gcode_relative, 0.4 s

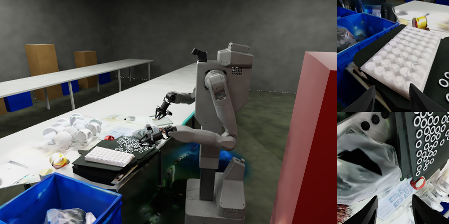R 447 -2 227, 48 30 -82, 53 65 55, 42. L 491 423 210, 88 36 -31, 37 -93 0, 41. Base. Head -8 60. Camera 154 1704 911, 11 -93 -34, -99 -12 0

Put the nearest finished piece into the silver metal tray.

T1 G91 G1 X3.2 Y67.0 Z-3.5 A-8.7 B9.1 C13.9 S41.7
T2 G91 G1 X0.0 Y0.0 Z0.0 A0.0 B0.0 C0.0 S42.7
M100 (base) 0.0 0.1 -0.1
